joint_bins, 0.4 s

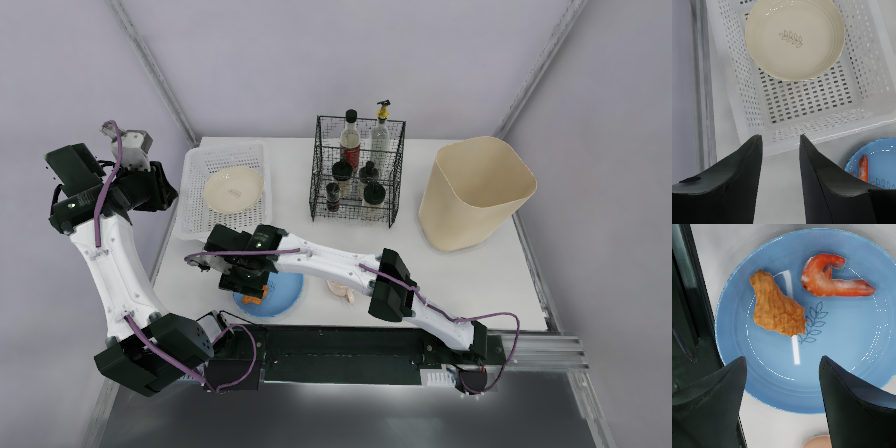R joints 75 143 142 -63 -5 -8, 136 230 104, 4 45 -89, 100 -10 0, 52. L joints 35 66 75 -50 33 25, 286 410 290, 83 -7 -56, -8 -100 0, 26. Camera -123 10 837, 51 2 -86, 2 -100 -1

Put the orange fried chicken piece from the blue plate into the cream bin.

129 133 102 163 128 128 216 128 128 128 128 128 128 77
